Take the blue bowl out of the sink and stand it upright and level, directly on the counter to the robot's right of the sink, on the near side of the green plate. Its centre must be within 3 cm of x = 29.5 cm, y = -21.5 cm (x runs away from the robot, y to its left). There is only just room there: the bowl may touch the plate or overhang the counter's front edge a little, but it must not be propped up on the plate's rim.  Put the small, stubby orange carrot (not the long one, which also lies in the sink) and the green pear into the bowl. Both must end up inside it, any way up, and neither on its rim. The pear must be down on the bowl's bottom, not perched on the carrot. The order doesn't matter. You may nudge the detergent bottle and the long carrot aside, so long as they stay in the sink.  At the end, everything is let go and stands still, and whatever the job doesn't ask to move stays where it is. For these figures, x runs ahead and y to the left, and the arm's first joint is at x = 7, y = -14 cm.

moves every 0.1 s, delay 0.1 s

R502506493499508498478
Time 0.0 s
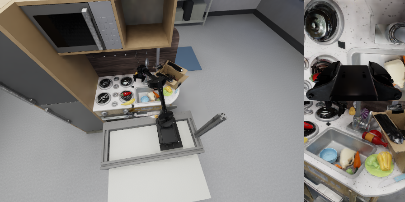C560 R464690415474596507404475489050

R506512486497516496478
R507515482495518495487
R506513481496517495500
R506512482497517495500
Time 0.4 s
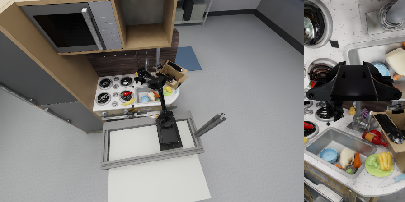C560 R465696411479598506403479512029

R507514482497518495500
R506515483497518495500
R505516483497517495500
R505517484496517495500
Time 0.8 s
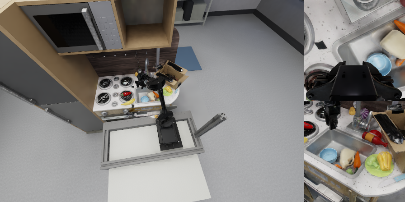C560 R467702404487599506409486538029

R505517485496518495500
R505518487497516495500
R505516489497513495500
R505514491497510496500
